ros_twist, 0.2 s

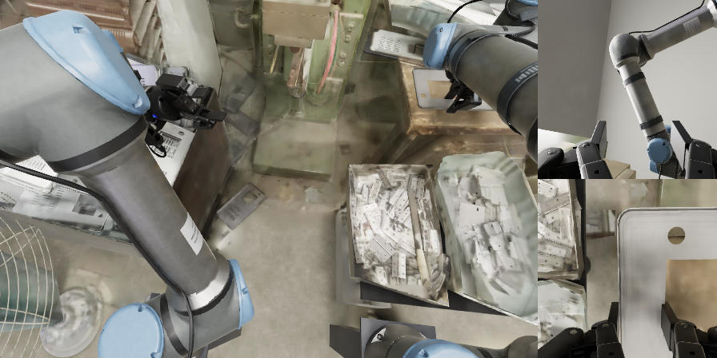R 632 -396 100, 1 3 -100, 100 4 1, 37. L 415 169 317, -29 -88 38, -12 -36 -93, 57. Camera 72 -2 761, 41 10 -91, 11 -99 -6

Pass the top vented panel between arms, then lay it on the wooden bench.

right_twist: {linear: {x: 0.064, y: -0.049, z: -0.170}, angular: {x: -0.05, y: 0.01, z: 0.01}}
right_gripper: {position: 0.000}
left_twist: {linear: {x: 0.000, y: 0.000, z: 0.000}, angular: {x: 0.00, y: 0.00, z: 0.00}}
left_gripper: {position: 0.056}
